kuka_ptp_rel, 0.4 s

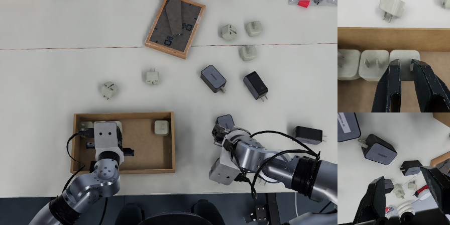R joints -99 -85 98 -42 -25 2 52, 268 -125 117, 51 10 -85, 29 92 27, 47. L joints -17 50 -28 -34 -76 33 61, 302 143 42, 82 1 -57, 1 -100 0, 14. Camera 54 11 917, 31 -1 -95, -2 -100 0

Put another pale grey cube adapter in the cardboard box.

R: GRIP(45.8)
L: PTP_REL {A1 -0.06, A2 0.03, A3 0.00, A4 0.01, A5 -0.09, A6 -0.01, A7 -0.03}
L: GRIP(0.0)
